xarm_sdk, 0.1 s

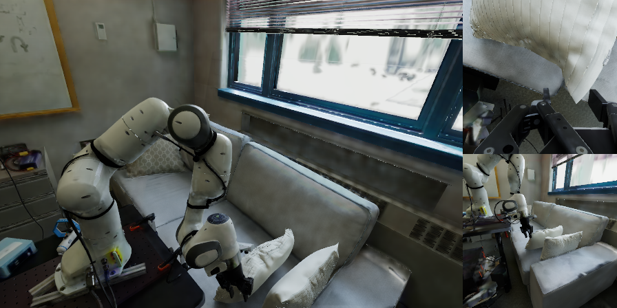R 316 -335 225, 11 -26 -96, 42 -87 28, 52. Camera -69 -669 1050, 61 66 -44, 75 -66 5
arm.set_servo_cartesian([316.4, -335.0, 225.2, 164.0, 0.8, 25.5])
arm.set_gripper_position(506)

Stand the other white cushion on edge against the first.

arm.set_servo_cartesian([318.5, -335.9, 229.0, 163.6, 0.5, 25.5])
arm.set_gripper_position(514)
